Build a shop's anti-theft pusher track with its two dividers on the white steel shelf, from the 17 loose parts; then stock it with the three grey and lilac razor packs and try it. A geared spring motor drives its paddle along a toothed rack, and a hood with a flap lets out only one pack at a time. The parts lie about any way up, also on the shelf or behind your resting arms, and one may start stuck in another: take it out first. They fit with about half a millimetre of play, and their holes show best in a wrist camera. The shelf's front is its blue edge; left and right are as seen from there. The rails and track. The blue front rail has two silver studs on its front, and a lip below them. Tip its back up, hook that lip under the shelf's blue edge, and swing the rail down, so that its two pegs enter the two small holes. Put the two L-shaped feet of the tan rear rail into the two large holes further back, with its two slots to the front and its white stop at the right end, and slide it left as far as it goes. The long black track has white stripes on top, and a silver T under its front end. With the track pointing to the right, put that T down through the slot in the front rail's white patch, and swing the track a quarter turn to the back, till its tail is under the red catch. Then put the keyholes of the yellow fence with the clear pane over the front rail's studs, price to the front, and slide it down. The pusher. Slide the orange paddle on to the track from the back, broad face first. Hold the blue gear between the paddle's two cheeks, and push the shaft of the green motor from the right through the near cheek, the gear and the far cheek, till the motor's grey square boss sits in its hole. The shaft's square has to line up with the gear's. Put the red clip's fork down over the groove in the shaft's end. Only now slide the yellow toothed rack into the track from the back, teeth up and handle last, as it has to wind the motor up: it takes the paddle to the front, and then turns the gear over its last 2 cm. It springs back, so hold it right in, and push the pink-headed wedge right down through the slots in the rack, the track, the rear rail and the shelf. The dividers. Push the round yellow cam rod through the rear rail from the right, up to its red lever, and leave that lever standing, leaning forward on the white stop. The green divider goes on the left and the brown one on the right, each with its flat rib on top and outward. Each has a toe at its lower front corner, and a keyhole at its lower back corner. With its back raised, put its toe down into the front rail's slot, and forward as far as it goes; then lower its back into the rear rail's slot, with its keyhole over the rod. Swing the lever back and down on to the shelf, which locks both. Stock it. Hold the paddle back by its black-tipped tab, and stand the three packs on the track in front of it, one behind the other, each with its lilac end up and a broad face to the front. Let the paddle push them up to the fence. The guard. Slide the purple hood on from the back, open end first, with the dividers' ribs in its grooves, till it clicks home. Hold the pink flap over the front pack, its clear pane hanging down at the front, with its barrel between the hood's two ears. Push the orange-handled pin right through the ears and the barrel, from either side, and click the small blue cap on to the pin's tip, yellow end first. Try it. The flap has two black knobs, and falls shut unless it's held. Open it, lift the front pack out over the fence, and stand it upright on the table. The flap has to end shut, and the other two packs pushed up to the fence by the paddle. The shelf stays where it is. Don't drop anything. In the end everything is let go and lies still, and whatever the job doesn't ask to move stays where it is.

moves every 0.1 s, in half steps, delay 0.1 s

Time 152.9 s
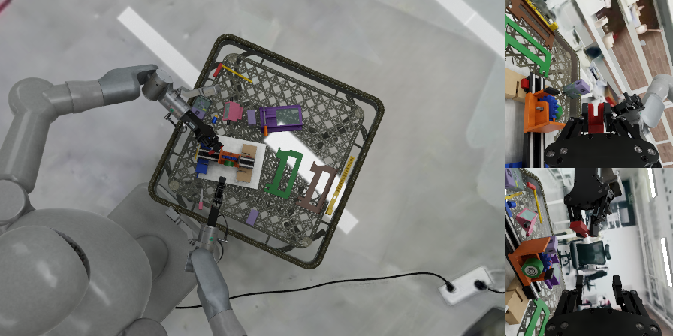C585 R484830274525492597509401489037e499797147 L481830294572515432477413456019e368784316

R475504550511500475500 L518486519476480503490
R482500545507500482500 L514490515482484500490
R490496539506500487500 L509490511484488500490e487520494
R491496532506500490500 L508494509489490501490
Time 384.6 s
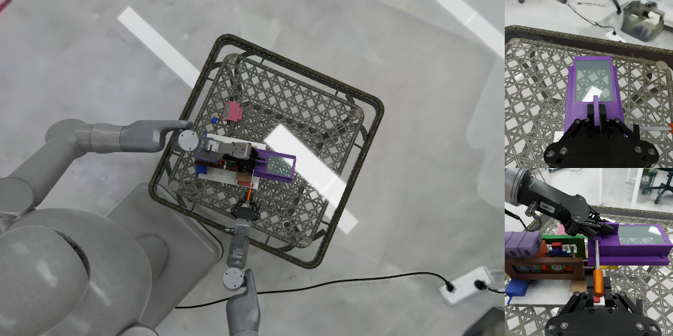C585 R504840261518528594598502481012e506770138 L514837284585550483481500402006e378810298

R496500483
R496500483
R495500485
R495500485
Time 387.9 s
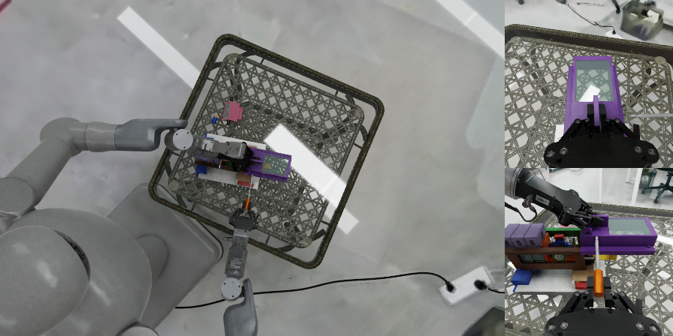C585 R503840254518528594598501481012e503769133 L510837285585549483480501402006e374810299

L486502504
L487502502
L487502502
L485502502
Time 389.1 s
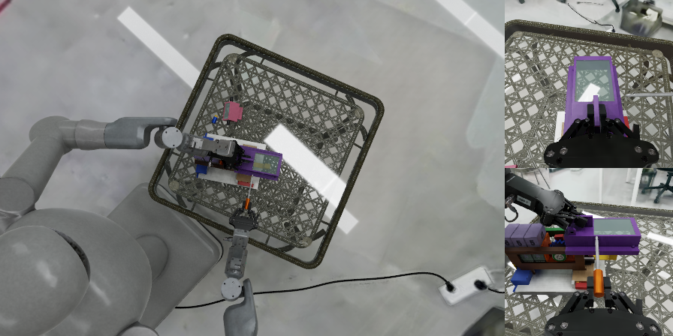C585 R503840254518528594598501481012e503769133 L502837286585549483480501402006e367810301

L483502504
L485502502
L486502504
L485502502
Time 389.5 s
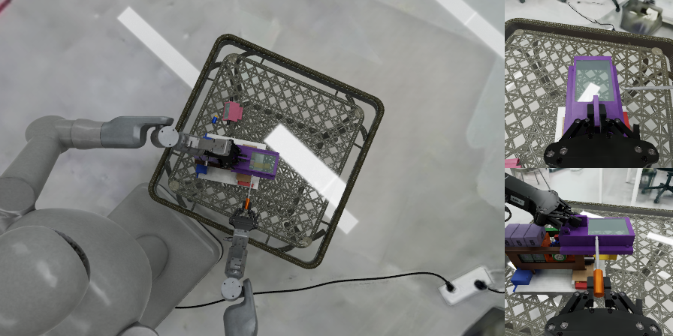C585 R503840254518528594598501481012e503769133 L500837287585549483480501402006e364810301

L486502504
L486502504
L485502502
L485502502
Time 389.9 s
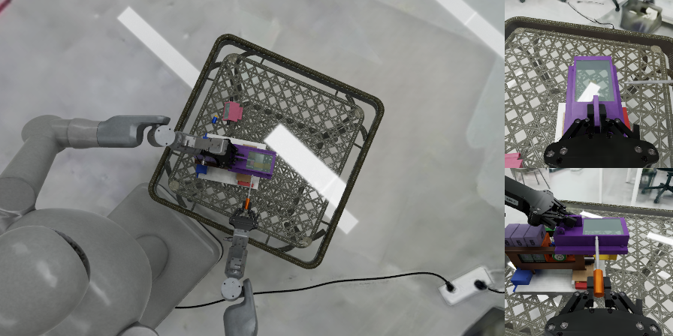C585 R503840254518528594598501481012e503769133 L497837287585549483480501402006e362810301

L485502502
L485502502
L486502504
L486502504
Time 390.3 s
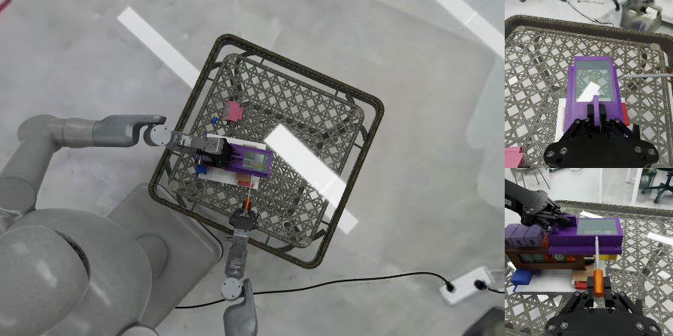C585 R503840254518528594598501481012e503769133 L494837288585549483480501402006e359810302

L485504502
L485504502
L485502502
L485502502
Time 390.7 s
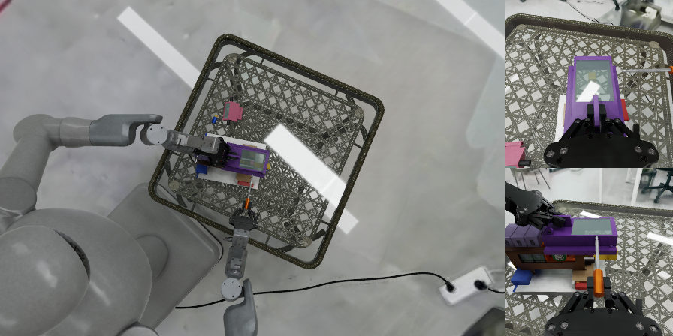C585 R503840254518528594598501481012e503769133 L492837288586549483480501402006e357810302

L486502504
L486502504
L485502502
L485504502
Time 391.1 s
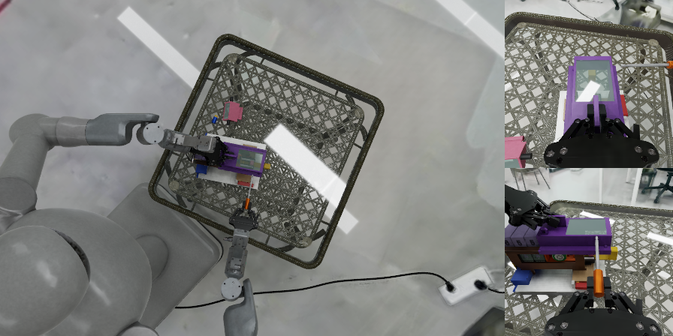C585 R503840254518528594598501481012e503769133 L489837289585549483480501402006e354809302

L485504502
L485502502
L486502504
L485502502
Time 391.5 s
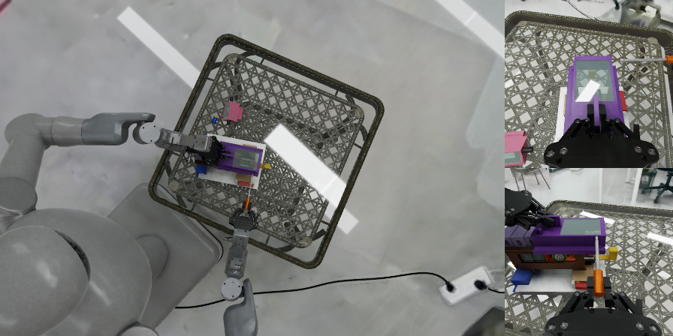C585 R503840254518528594598501481012e503769133 L487837289585549483480501402006e351809302

L485504502
L486504504
L485504502
L483502504
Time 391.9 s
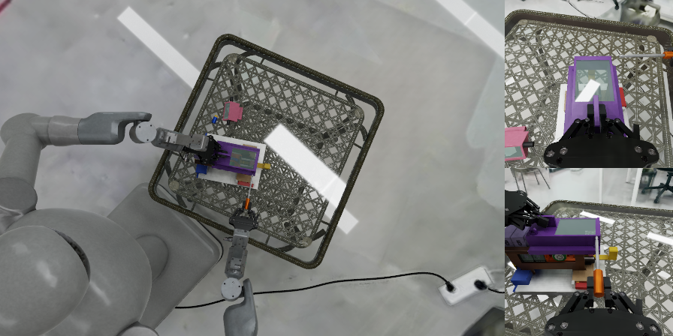C585 R503840254518528594598501481012e503769133 L484837290586549483480501402006e349808303

L485502502
L485504502
L485504502
L486502504
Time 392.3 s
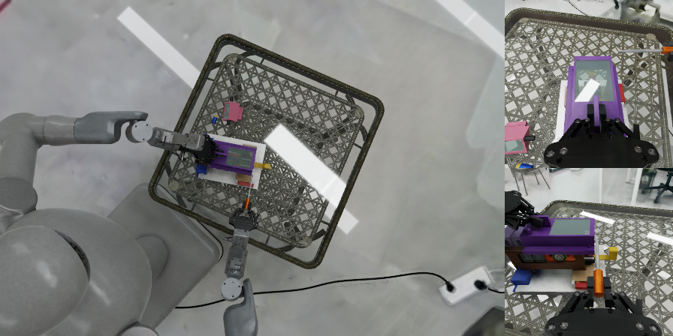C585 R503840254518528594598501481012e503769133 L482837290586549483480501402006e346807303

L486502504
L483504504e484504494
L485504502e485504492
L485504502
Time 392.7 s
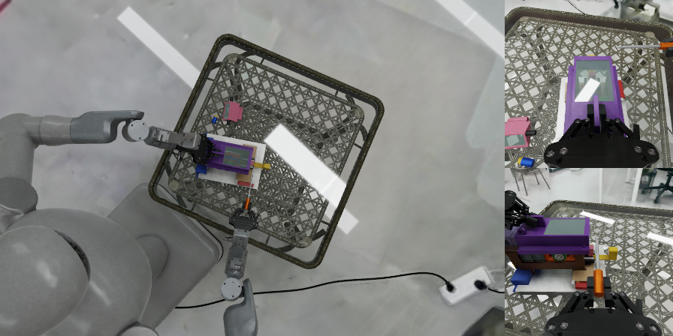C585 R503840254518528594598501481012e503769133 L479837291586549483480501402006e343807302

L483504504
L483504504
L489504504
L496504502
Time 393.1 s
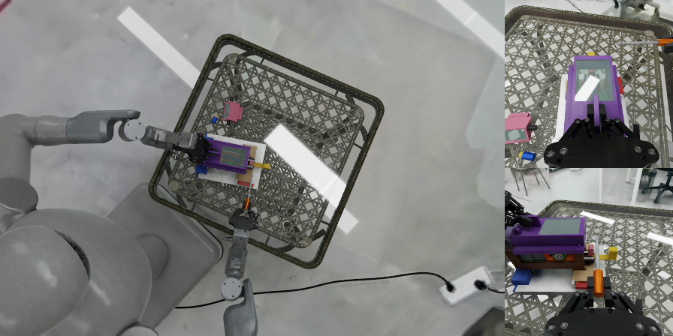C585 R503840254518528594598501481012e503769133 L477837291586549483480501402006e341806302

L497504500
L497504500
L497504500
L497504500
L497504500
L497504500
L497504500
L497504500
R483490498502500515490 L497504500499500502514
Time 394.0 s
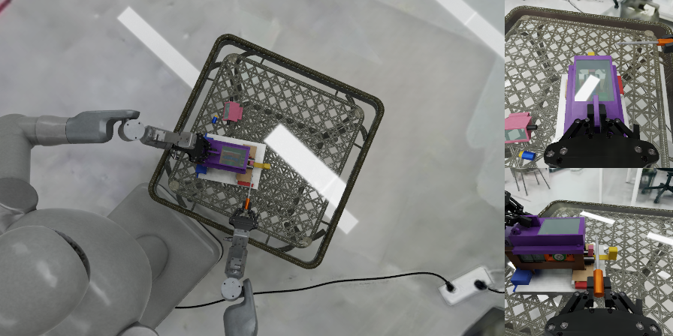C585 R503840254518528594598501481012e503769132 L477837291586549483480501402006e341806302

R464480495506500529490 L497504500499500502509
R459478501508500536490 L499502502500500500507
R461486506508500536490
R461490508508500536490 L490494502
